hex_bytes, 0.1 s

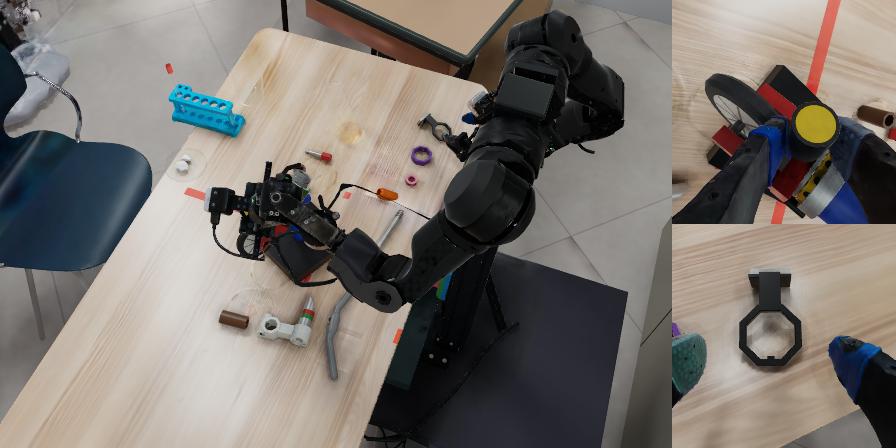R 260 1194 1057, -65 44 62, 69 0 73, 68. L -150 1068 736, -32 84 44, 13 -43 90, 23. Camera 1240, 0 83 56, 100 0 0

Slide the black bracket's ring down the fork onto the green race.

7F080A8417F58127F246C7FE7FE7FC800800800FFF
